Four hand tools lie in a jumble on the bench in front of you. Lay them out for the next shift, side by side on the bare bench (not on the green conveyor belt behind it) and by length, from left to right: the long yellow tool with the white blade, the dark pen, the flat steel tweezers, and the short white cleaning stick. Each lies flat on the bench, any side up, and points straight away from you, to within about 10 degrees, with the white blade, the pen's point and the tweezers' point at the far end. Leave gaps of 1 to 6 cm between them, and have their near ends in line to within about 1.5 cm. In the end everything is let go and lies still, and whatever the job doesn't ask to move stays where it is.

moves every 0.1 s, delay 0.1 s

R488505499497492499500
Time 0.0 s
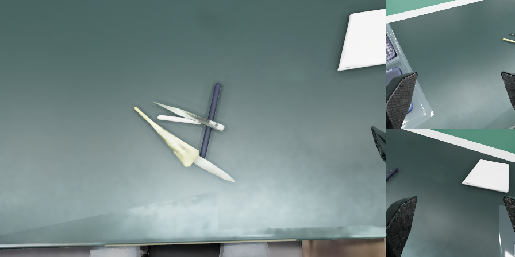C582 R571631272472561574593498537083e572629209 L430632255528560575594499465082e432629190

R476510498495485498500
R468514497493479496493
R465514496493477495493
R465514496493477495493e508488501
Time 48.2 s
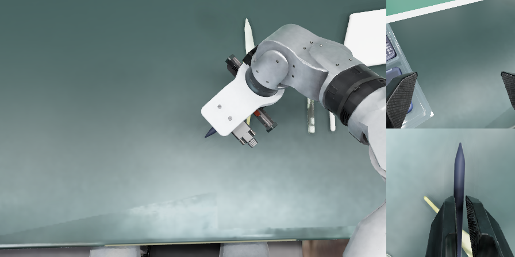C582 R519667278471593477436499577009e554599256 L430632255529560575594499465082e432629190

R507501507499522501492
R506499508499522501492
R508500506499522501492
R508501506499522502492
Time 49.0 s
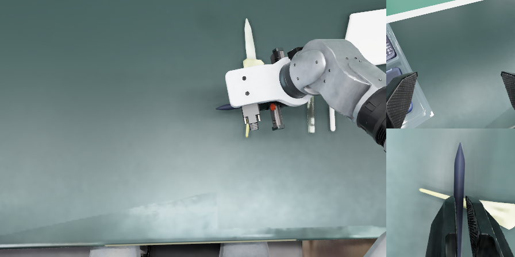C582 R527667283461592494485500599009e562599251 L430632255529560575594499465082e432629190

R509502506499522501492e510504491
R510502506500522502492e510505491
R509500508501522502492
R508498509501522501492
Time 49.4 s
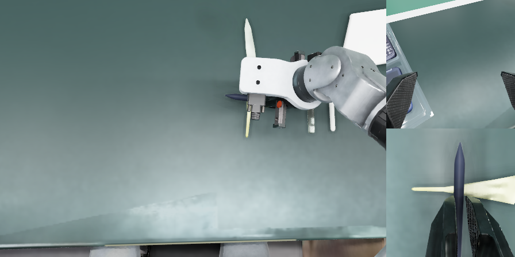C582 R531667286459591505513500599009e566599248 L430632255529560575594499465082e432629190

R508501506500522501492
R509501506500522501492
R510501506500522502492
R510501507500522502492
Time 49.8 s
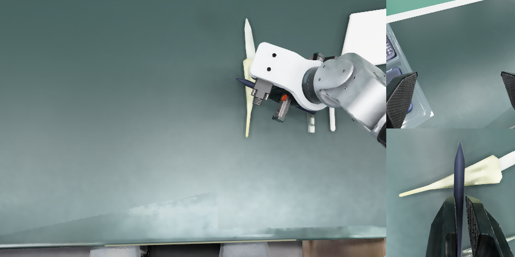C582 R535667289461591517539500592009e568599246 L430632255529560575594499465082e432629190

R510501507500522501492
R509501507500522501492
R510501506501522501492e505507493
R510501506501522501492e506508493
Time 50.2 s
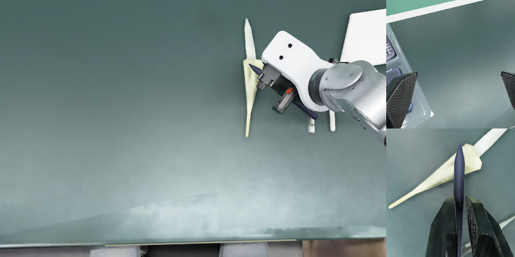C582 R539667291466590527563500578009e569599245 L430632255529560575594499465082e432629190

R510498508501522501492
R509496510502522501492
R511499508501522501492
R511500507501522501492
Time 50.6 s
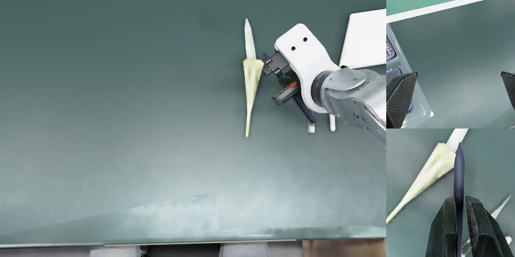C582 R542667293474589536581500558009e570601243 L430632255529560575594499465082e432629190

R508503504499522499492
R505506502496522498492
R502508500494521498492
R502509499493521498492e494519503
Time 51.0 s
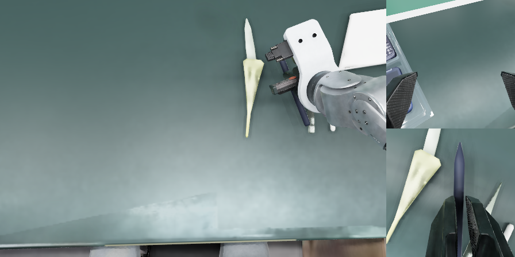C582 R544668294485591540593500536009e570604243 L430632255529560575594499465082e432629190

R502510498493522499492e494527501
R502507500494522499492
R502499505498514499492
R503498505500508500492
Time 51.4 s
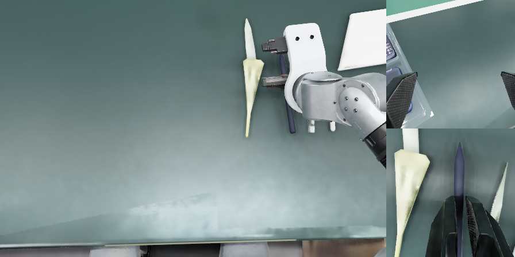C582 R544672292496594534599500512009e567612244 L430632255529560575594499465082e432629190

R503501503500504500492
R500506499499503501492e495515497
R499508499499503501492e495518496
R503505502500503499492
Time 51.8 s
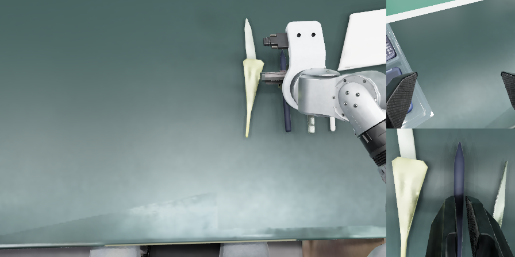C582 R544674293497595532600501506009e566615244 L430632255529560575594499465082e432629190

R505501504501502498524
R504501501501501498524
R502501500501500499516
hold
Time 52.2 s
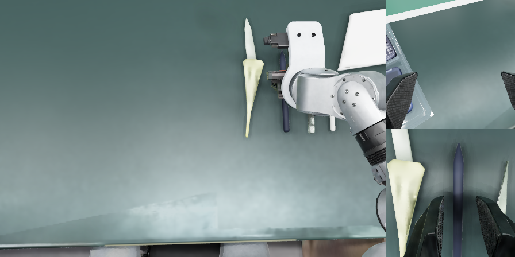C582 R544674293498595532600501503030e565618244 L430632255529560575594499465082e432629190

hold
hold
hold
hold
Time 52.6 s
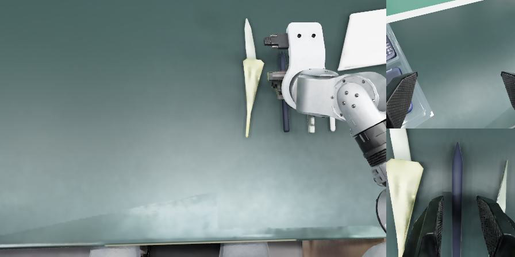C582 R545674293499595532600500503031e565618243 L430632255529560575594499465082e432629190

hold
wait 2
R500494500500498499500
R500489500500496500500
R499483500502490500500
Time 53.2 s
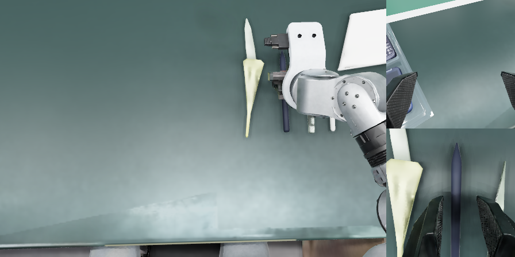C582 R545674293499594533600499504031e565618243 L430632255529560575594499465082e432629190

R497481500503484501500e506496496
R501470500503483501510e507491497
R508459501502486500510
R513453499500488500514
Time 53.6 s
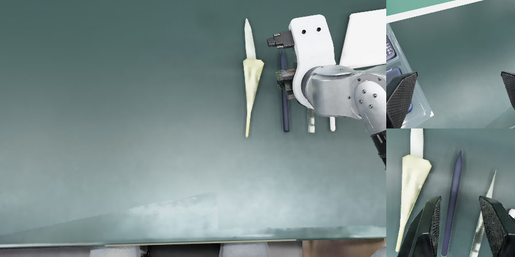C582 R546665294493593535598500520038e567614243 L430632255529560575594499465082e432629190

R514454498499488501510
R516457496498488501505
R520458496498489500500
R514476496498493499500
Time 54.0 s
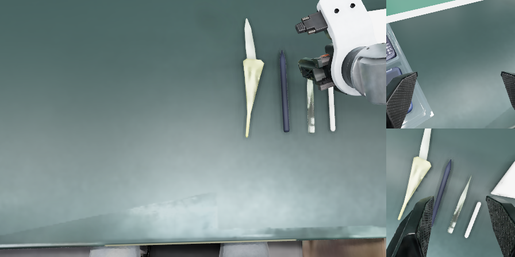C582 R551647295486592536594500535049e570604243 L430632255529560575594499465082e432629190

R508494496497498499500
R501503497
hold
hold
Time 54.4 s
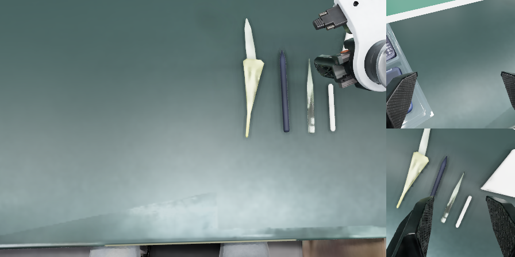C582 R554643294486593533592500539049e571599242 L430632255529560575594499465082e432629190

hold
hold
hold
hold
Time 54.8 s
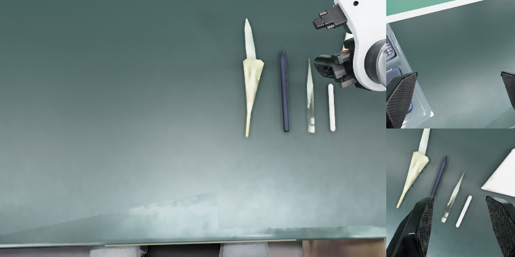C582 R554643294486593533592501538049e571599243 L430632255529560575594499465082e432629190

hold
hold
hold
hold
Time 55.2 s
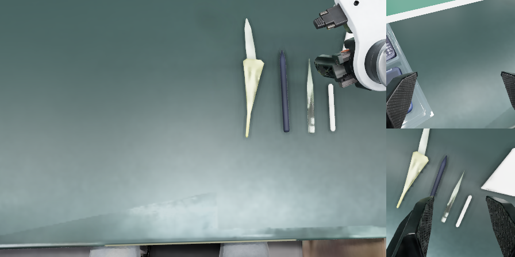C582 R554643294486593533592501538049e571599243 L430632255529560575594499465082e432629190

hold
hold
hold
hold
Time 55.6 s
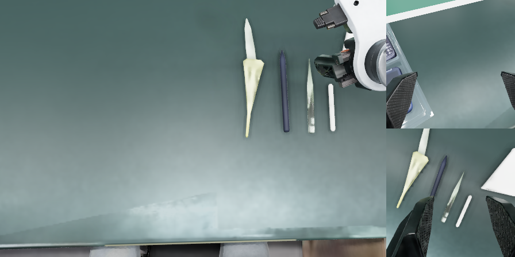C582 R554643294486593533592501538049e571599243 L430632255529560575594499465082e432629190

done
